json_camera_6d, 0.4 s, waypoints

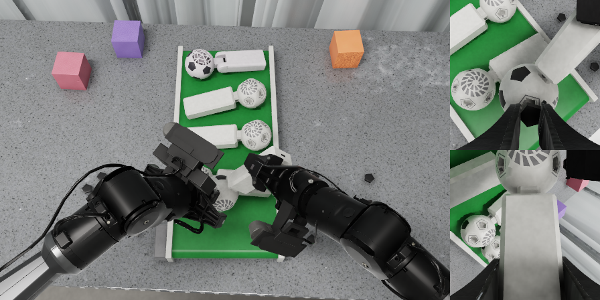R 60 28 686, -48 -33 81, -74 -34 -57, 44. L -29 68 696, 44 6 90, 77 49 -41, 18. Camera 850, -1 -42 -91
{"right": {"position": [0.060, 0.028, 0.686], "rotation": [-0.465, 0.882, 0.080, -0.745, -0.341, -0.574], "gripper": 0.044}, "left": {"position": [-0.029, 0.068, 0.696], "rotation": [0.462, -0.871, -0.170, 0.770, 0.489, -0.411], "gripper": 0.018}}

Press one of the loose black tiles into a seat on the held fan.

{"right": {"position": [0.060, 0.028, 0.685], "rotation": [-0.465, 0.881, 0.081, -0.744, -0.340, -0.575], "gripper": 0.000}, "left": {"position": [-0.027, 0.068, 0.702], "rotation": [0.468, -0.870, -0.155, 0.772, 0.488, -0.408], "gripper": 0.013}}
